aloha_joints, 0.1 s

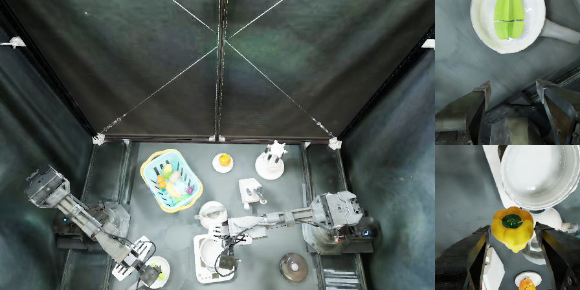R joints 7 13 -2 1 77 -74, -56 -47 156, 0 2 -100, 14 99 1, 51. L joints -37 -18 41 0 68 -1, -133 288 128, 0 0 -100, -80 60 0, 54. Camera -225 18 1247, 45 -2 -89, 1 -100 2
[-0.654, -0.321, 0.708, 0.006, 1.191, -0.015, 0.80, 0.123, 0.230, -0.038, 0.014, 1.340, -1.288, 0.74]

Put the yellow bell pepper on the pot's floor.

[-0.654, -0.321, 0.708, 0.006, 1.191, -0.015, 0.79, 0.195, 0.418, -0.280, 0.012, 1.399, -1.086, 0.65]
